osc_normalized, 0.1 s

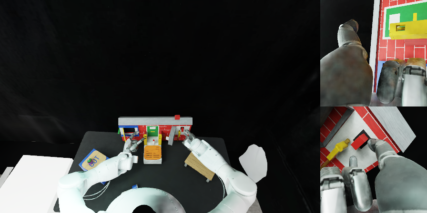R 636 -236 178, 82 57 -4, 3 2 100, 35, tips -53 -70 200, -51 -115 199, -26 -72 102, -8 -80 92, 10 -88 83. L 578 82 184, 53 -84 13, 76 41 -50, 99, tips -59 43 194, -62 159 193, -23 77 100, -6 82 91, 13 89 80. Camera -47 -36 1183, 68 -1 -73, 2 -100 3

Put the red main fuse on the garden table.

[0.032, 0.019, -0.002, 0.000, 0.000, 0.000, 0.29, 0.000, 0.000, 0.000, 0.000, 0.000, 0.000, 0.000, 0.000, 0.000, 0.000, 0.000, 0.000, 0.000, 0.000, 0.000, 0.000, 0.000, 0.000, 0.000, 0.000, 0.000, -1.00, 0.000, 0.000, 0.000, 0.000, 0.000, 0.000, 0.000, 0.000, 0.000, 0.000, 0.000, 0.000, 0.000, 0.000, 0.000]
